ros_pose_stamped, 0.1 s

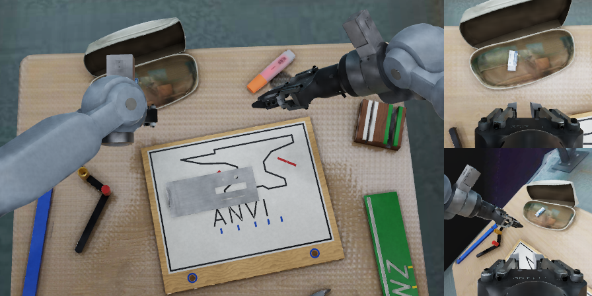R 519 -33 220, 3 77 -64, 67 -49 -56, 22. L 545 194 68, 25 -2 -97, -2 -100 1, 23. Camera 110 50 1324, 28 -1 -96, -4 -100 0
right_pose: {position: {x: 0.5190, y: -0.0329, z: 0.2203}, orientation: {x: -0.849, y: -0.318, z: -0.164, w: 0.390}}
right_gripper: {position: 0.0225}
left_pose: {position: {x: 0.5451, y: 0.1943, z: 0.0682}, orientation: {x: 0.992, y: -0.011, z: 0.125, w: 0.007}}
left_gripper: {position: 0.0229}

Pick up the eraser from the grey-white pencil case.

right_pose: {position: {x: 0.5191, y: -0.0329, z: 0.2203}, orientation: {x: -0.849, y: -0.318, z: -0.163, w: 0.390}}
right_gripper: {position: 0.0238}
left_pose: {position: {x: 0.5668, y: 0.2033, z: 0.0661}, orientation: {x: 0.990, y: -0.019, z: 0.143, w: 0.007}}
left_gripper: {position: 0.0236}
